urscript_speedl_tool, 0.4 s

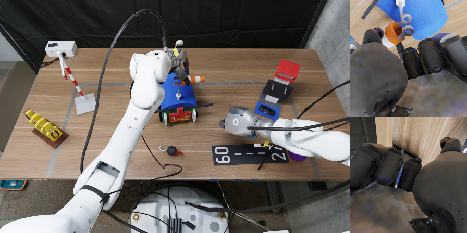R 218 724 418, 32 70 64, 84 10 -54, 48, tips -86 -135 224, -82 -194 225, -38 -138 130, -17 -140 127, 0 -150 119. L 41 632 556, 19 98 -9, -13 12 99, 31, tips -56 151 219, -58 194 220, -22 148 125, -2 150 121, 15 159 110. Camera 869, 0 85 53, 100 0 0

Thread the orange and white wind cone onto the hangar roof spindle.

speedl(in_tool([0.079, 0.079, 0.026, 0.14, 0.13, -0.34]), a=5) # right
rq_move(147) # right
set_thumb([0.004, -0.008, -0.001]) # right
set_index([0.004, 0.012, -0.001]) # right
set_middle([0.000, 0.000, 0.000]) # right
set_ring([0.000, 0.000, 0.000]) # right
set_little([0.000, 0.000, 0.000]) # right
speedl(in_tool([0.000, 0.001, 0.034, 0.00, 0.01, 0.00]), a=5) # left
rq_move(255) # left
set_thumb([0.000, 0.000, 0.000]) # left
set_index([0.000, 0.000, 0.000]) # left
set_middle([0.000, 0.000, 0.000]) # left
set_ring([0.000, 0.000, 0.000]) # left
set_little([0.000, 0.000, 0.000]) # left
